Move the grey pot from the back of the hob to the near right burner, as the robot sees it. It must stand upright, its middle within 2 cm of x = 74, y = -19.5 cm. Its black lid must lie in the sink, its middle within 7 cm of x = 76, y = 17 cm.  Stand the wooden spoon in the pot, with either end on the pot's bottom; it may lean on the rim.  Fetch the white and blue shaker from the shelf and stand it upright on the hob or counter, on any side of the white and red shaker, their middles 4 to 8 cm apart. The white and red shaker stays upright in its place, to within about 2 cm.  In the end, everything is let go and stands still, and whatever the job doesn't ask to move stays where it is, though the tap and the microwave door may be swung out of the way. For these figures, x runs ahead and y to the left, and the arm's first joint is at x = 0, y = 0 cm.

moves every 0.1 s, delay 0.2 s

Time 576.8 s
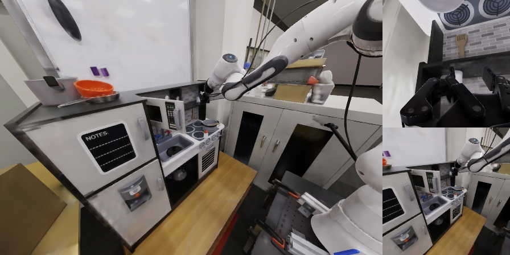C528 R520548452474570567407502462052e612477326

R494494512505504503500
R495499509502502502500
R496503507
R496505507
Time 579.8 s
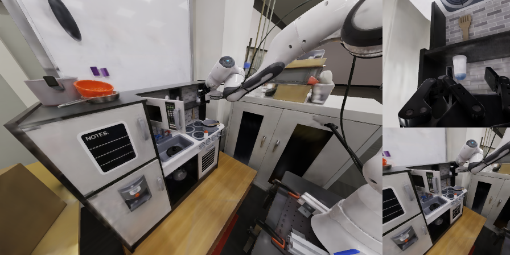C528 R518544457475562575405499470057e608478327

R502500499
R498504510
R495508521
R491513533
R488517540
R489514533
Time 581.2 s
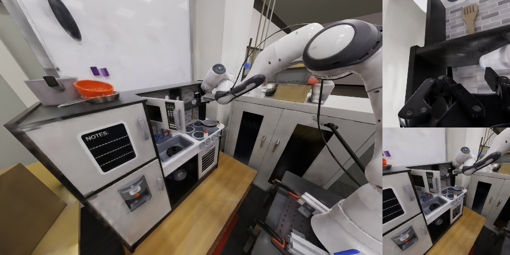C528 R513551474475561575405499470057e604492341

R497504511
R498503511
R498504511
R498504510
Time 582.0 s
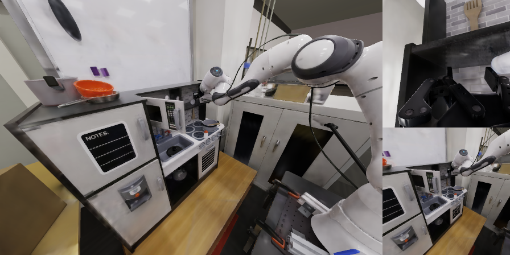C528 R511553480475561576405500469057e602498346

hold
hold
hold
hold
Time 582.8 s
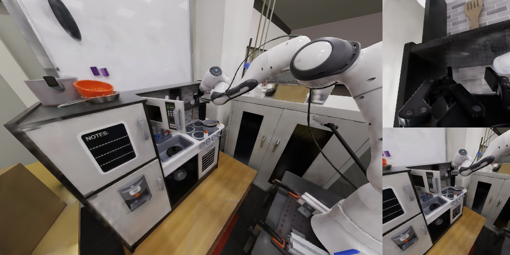C528 R511553480476562575405500470057e601499346

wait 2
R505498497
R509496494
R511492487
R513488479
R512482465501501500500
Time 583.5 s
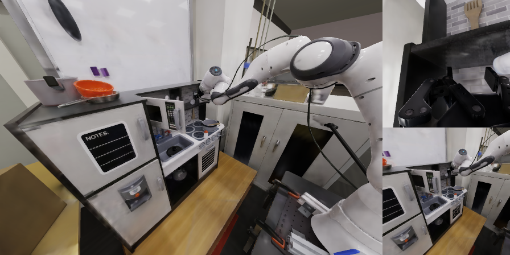C528 R511553480476562575405500470057e601498346

R511478453502503500500
R510481454502503500500
R502485453504507501500
R495490456505510501500
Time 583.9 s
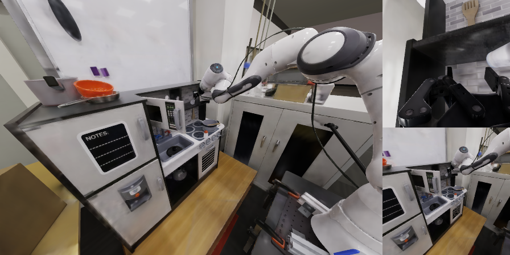C528 R511548474476561576405500470057e602493341

R492495461506512501500
R491496465506512501500
R495495472506511501500
R499495478505509501500
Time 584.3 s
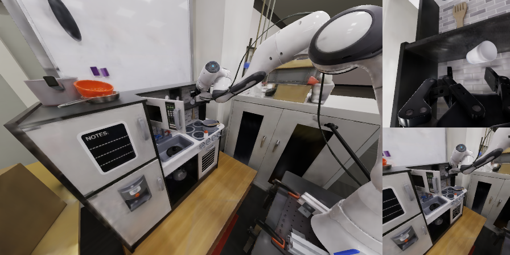C528 R506546465481558579403500476057e600487336

R502495483505508501500
R506496487504506501500
R506496488504505501500
R506496489504505501500
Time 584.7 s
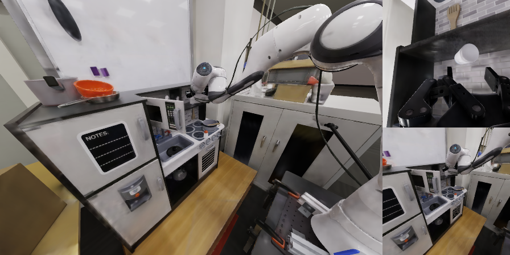C528 R501545459487556582401500484057e596486332

R505496488504505500500
R504496488504505500500
R503496487505505501500
R504495490505504501500
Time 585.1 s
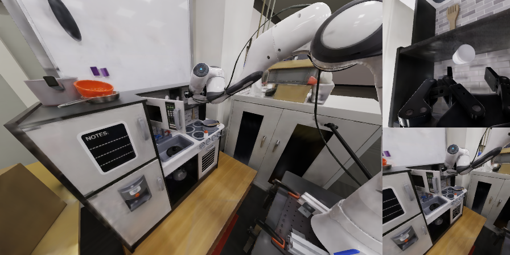C528 R500545457490555583401501488057e594485331

R507495492504503501500
R509496494503502501500
R510496496503502501500
R510496496503501501500
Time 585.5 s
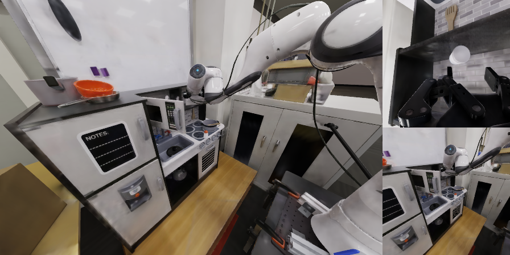C528 R498545456492554584401500490057e593485330

R510496495503501501500
R509496495503501501500
R509496495503501501500
R509497494503501501500
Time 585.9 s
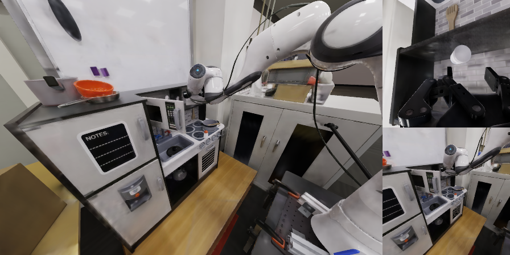C528 R499545456492554584400500490057e593485330

R509497494503501501500
R509497494503501501500
R509497494503501501500
R509497494503501501500
R508498494
R506499494
R505499494
R504500495
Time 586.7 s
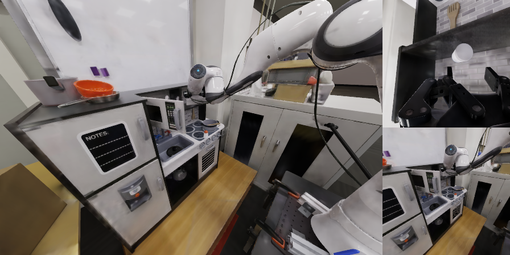C528 R500544456492552585400501491057e594484330

R503499496
R501499498
R501500498
hold
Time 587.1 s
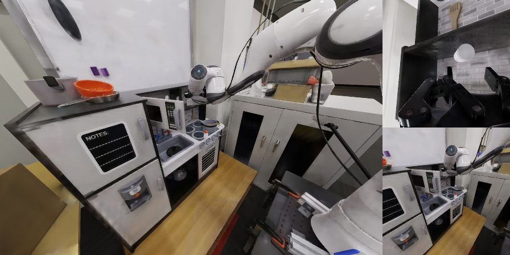C528 R501544455493552585400501491057e594484329

hold
hold
hold
hold
hold
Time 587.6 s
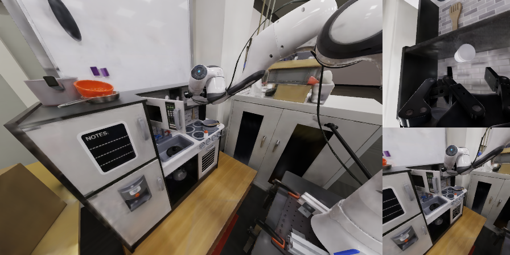C528 R501544455493551585400500492057e594483328

hold
hold
hold
hold
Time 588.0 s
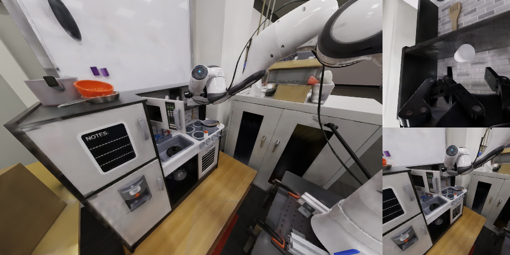C528 R501544455492551585400500491057e594483328

R497508510
R496516519500501500500
R494523527
R491526532
R489521529
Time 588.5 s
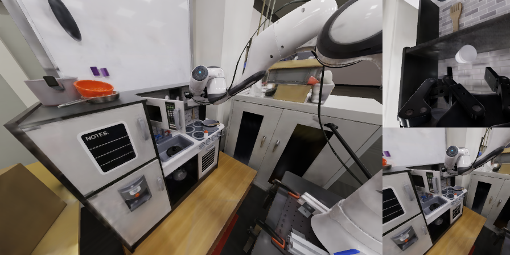C528 R502546456493551586400501492057e594484329

R488518528500501501500
R488513526
R488511524
R490508521
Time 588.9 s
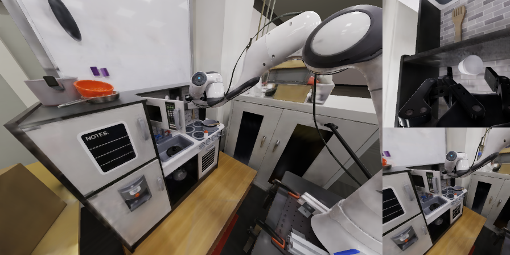C528 R502552461494552585400501492057e592488333

R492508519
R493507519
R493508519
R493508519
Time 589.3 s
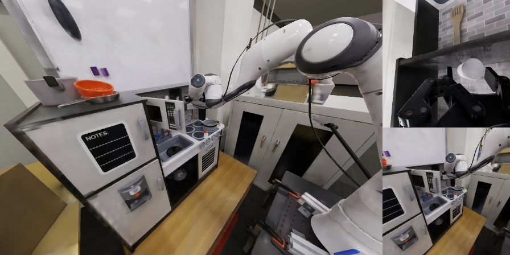C528 R501554464494552585400500493057e591492336

R493509519
R494507517
R494506514
R494504512
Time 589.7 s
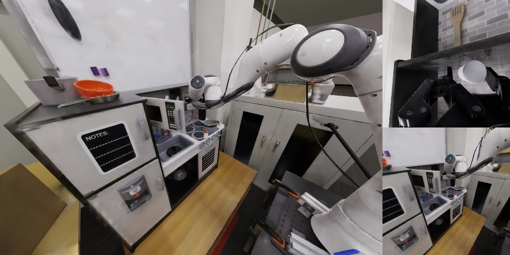C528 R501555467494552585400499494057e590493337

R494503511
R494502511
R495503510
R495503510
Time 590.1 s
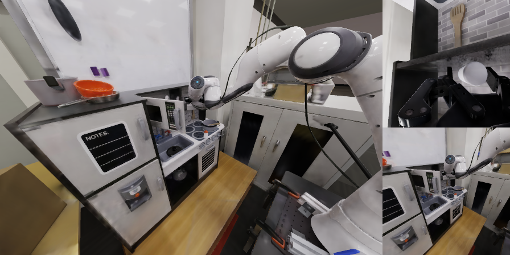C528 R501556467494551586400499494057e590494338

R495504510
R495504510
R495504510
R495503510
R495503510
R495503509
R496501508
R496500507
R497500506
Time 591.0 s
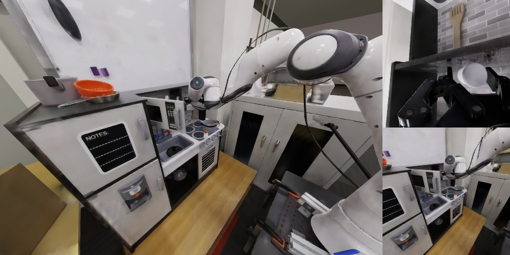C528 R500556468494551586400499493057e589496339

R498500505
R498500504
R499501504
R499501502
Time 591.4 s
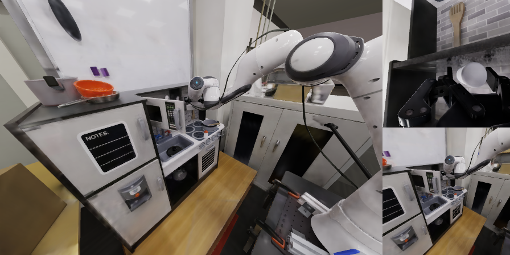C528 R500556469494551586400500493057e589496339

hold
hold
hold
hold
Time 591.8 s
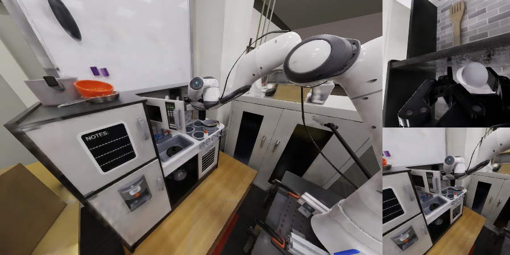C528 R499556470494551586400500493057e589497340

R500500499499500500460
R500500499499500500460
R501501500499500500460
R501501500499501500460
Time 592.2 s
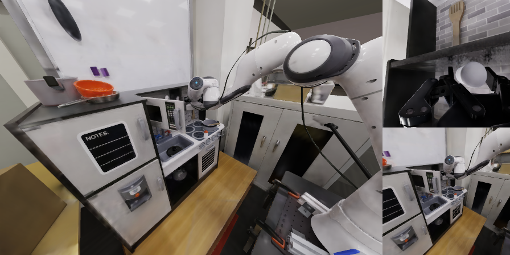C528 R499556470494551586400500492044e589497340

R502501500499501500465
R502502500499501500466
R502501500499501500466
R502501500
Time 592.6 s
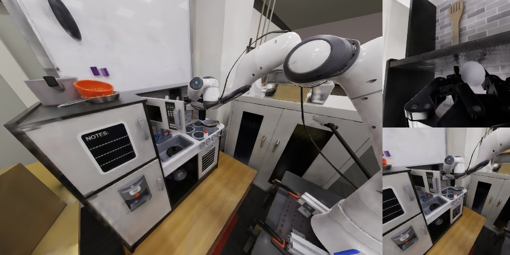C528 R499556470493551586400500492035e589497340

R502501500
R502501500
R502501499
R504495490
R505489480
R512488467499499500490
R521488455499498500490
R527490452499497500490
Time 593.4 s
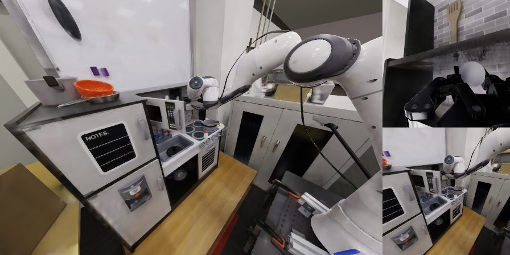C528 R497555468492551586400500491035e590495338

R532492447500497500490
R536493445500496501490
R537495441500496501490
R532497452
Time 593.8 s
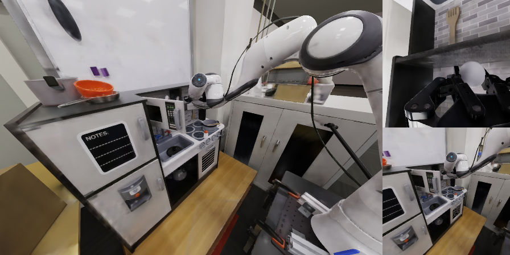C528 R500552458489551585401501487035e593487332

R530501450500498501490
R526505447500497501490
R524509444500496501490
R518517445499496501490
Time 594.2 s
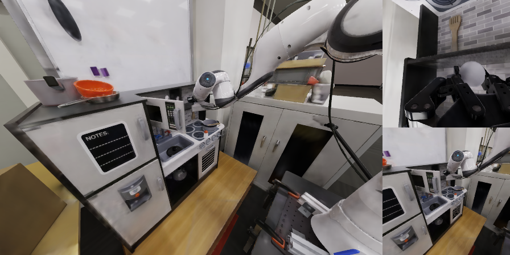C528 R505552447486551585402501483035e598479325

R513524448499497501490
R507529452500497502490
R503533455500497502490
R501534459500498502490
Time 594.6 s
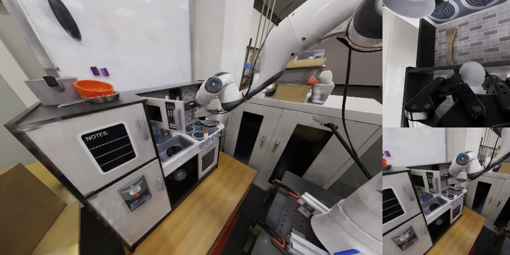C528 R505558434482552583403502478035e600475319

R499534461500498502490
R502523472
R501525475
R500530476502500501490
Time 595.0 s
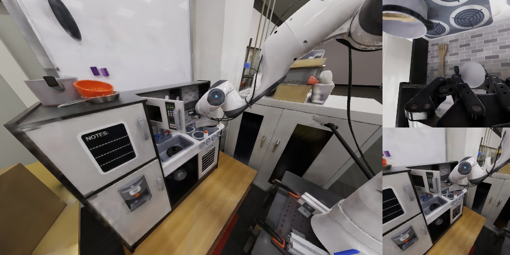C528 R502569424478553582404501473035e599475319

R498537474502499501490
R498544476
R499547480
R501545484501500502490e486511509
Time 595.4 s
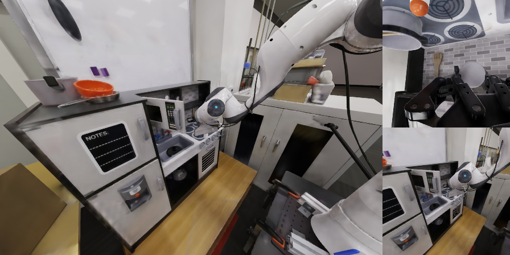C528 R501576418477552582404502472035e597477320

R502546489e485513511
R504543493
R505533496501501503490
R504528498501501503490
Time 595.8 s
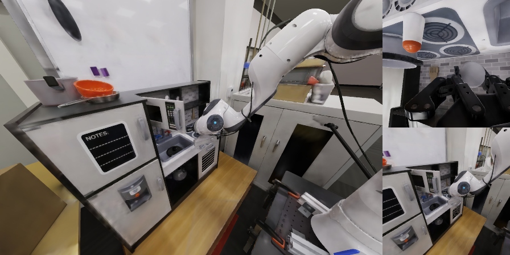C528 R499591414476553582405502470035e593481324

R503523500501501503490
R502517500501501503490
R501515500501501503490
R501513500501501503490
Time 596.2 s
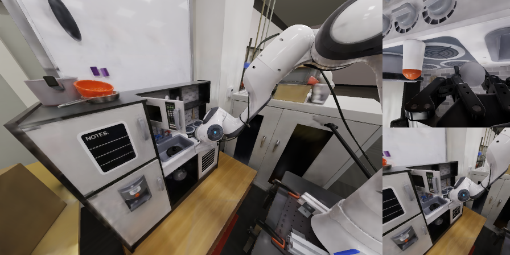C528 R500601413476553581404502471035e590485328

R501511501501500503490
R501508501501500503490
R501507501502500503490
R501506500502501503490
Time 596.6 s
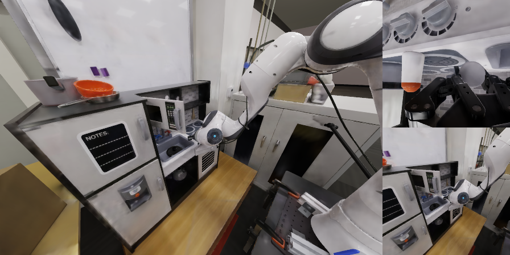C528 R500605413476553581404502471035e589487330

R501507500501501503490
R501508499501500503490
R501506500501500503490
R502504500501500503490
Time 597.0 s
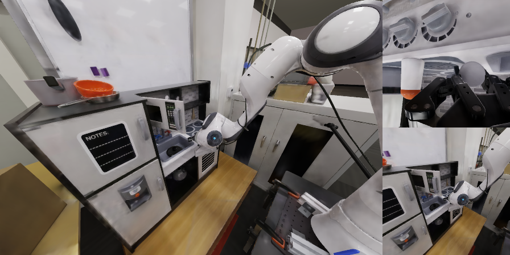C528 R500607414477553582404502471035e589488331

R502502500
R502502499
R502502499
R502502499
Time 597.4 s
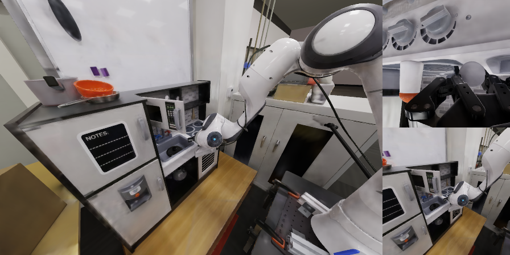C528 R500608414476553582404502471035e588489332

R502502499
R502502498
R503502498
R503502497
R503502497
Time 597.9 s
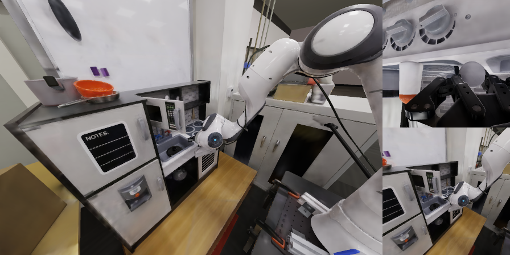C528 R500608414475551582404500471035e588489332

R503502497
R503502497
R503502497
R503502497500500500517
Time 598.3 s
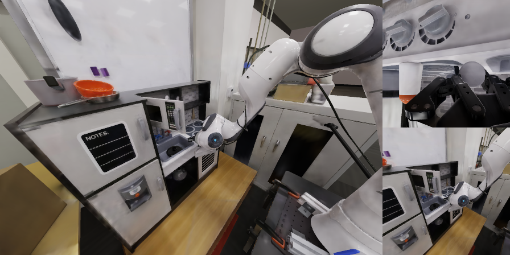C528 R500608414475551582404500471035e588489331

R503502497500500499517
R503502497500500499517
R503501497500500500510
R501499497
